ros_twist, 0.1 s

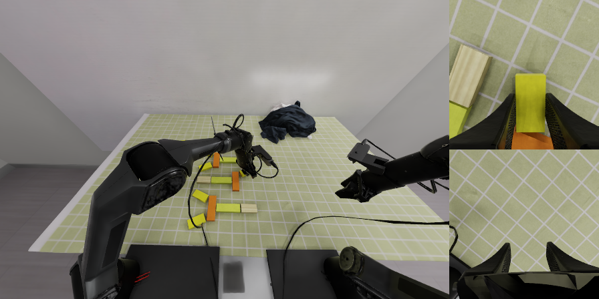R 200 -368 116, 18 16 -97, 64 -77 -1, 45. L 334 -79 26, 9 -23 -97, -92 -39 0, 29. Camera 16 28 504, 68 -1 -73, -1 -100 1

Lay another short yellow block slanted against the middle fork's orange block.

right_twist: {linear: {x: 0.000, y: 0.000, z: 0.000}, angular: {x: 0.00, y: 0.00, z: 0.00}}
right_gripper: {position: 0.046}
left_twist: {linear: {x: 0.004, y: 0.002, z: 0.000}, angular: {x: 0.00, y: 0.00, z: 0.00}}
left_gripper: {position: 0.000}
